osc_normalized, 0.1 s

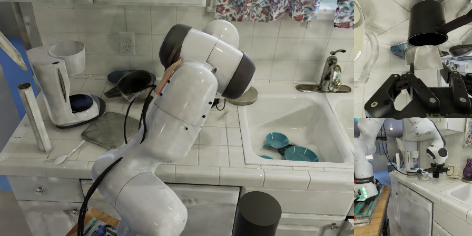R 653 283 304, 24 85 -46, -96 27 0, 55. Camera -381 -305 1095, 69 37 -62, 48 -88 0

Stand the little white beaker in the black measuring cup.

[0.000, 0.000, -0.029, 0.000, 0.000, 0.000, 0.67]
